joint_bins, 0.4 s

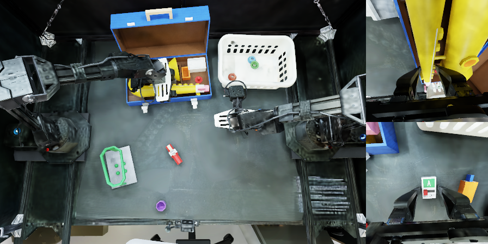R joints -3 6 40 -21 46 100, 60 -175 16, 26 -2 -96, 6 -100 3, 52. L joints 25 16 15 -4 43 -156, 174 43 59, 6 -27 -96, 100 6 5, 39. Camera -136 -5 860, 22 2 -98, -1 -100 -2

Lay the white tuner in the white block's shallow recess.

128 128 128 128 128 128 0 128 128 128 128 128 128 118
